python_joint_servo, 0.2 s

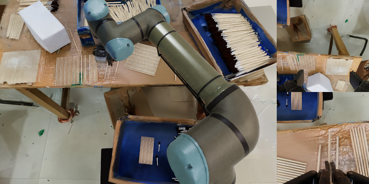R joints 117 -45 49 -95 -91 40, 648 108 422, 1 0 -100, 21 98 0, 5. L joints 73 -127 112 -104 -82 -14, 375 435 676, 49 0 -87, 0 100 1, 88. Camera 181 35 1177, 38 -4 -92, -11 -99 0
right.servo_j([2.046, -0.781, 0.861, -1.665, -1.583, 0.701])
right.gripper.move(0.005)
left.servo_j([1.276, -2.209, 1.947, -1.809, -1.431, -0.246])
left.gripper.move(0.088)

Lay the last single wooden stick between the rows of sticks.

right.servo_j([2.039, -0.735, 0.843, -1.691, -1.583, 0.694])
right.gripper.move(0.000)
